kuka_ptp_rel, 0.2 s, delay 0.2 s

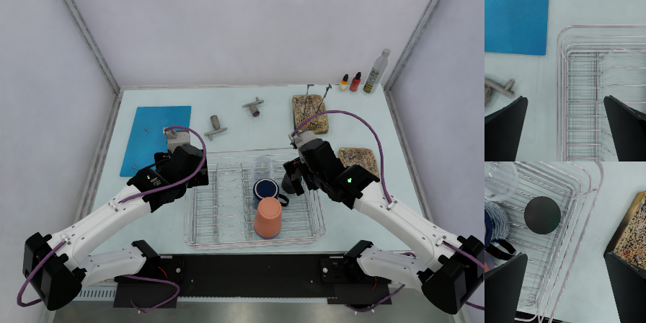R joints 38 62 51 -39 18 3, 245 -175 164, 68 15 -72, 41 -89 20, 86. L joints -41 61 49 -38 -34 -33, 251 190 167, 76 6 -64, 7 -100 -1, 86. Camera -177 1 952, 51 3 -86, 1 -100 -3

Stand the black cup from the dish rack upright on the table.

R: PTP_REL {A1 -2.59, A2 7.14, A3 7.22, A4 -6.98, A5 -7.40, A6 -12.71}
